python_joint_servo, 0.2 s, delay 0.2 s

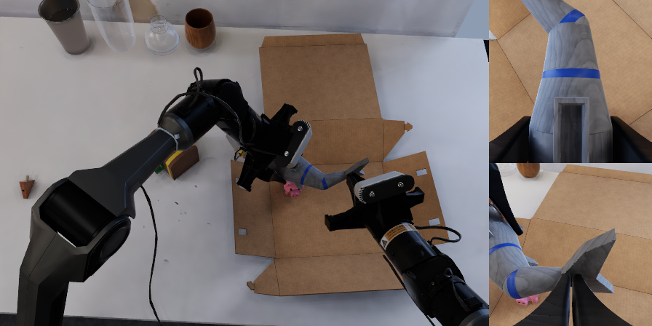R joints 11 68 -21 -11 -16 10, 311 -180 165, 84 32 -45, 35 -94 0, 1. L joints -37 122 -105 -36 62 102, 352 -68 133, -4 -56 -83, -85 46 -27, 54. Camera -3 3 857, 44 1 -90, 5 -100 2
right.servo_j([0.198, 1.183, -0.372, -0.189, -0.275, 0.173])
right.gripper.move(0.001)
left.servo_j([-0.640, 2.134, -1.827, -0.631, 1.087, 1.781])
left.gripper.move(0.054)

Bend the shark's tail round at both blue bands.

right.servo_j([0.173, 1.305, -0.477, -0.189, -0.305, 0.169])
left.gripper.move(0.038)
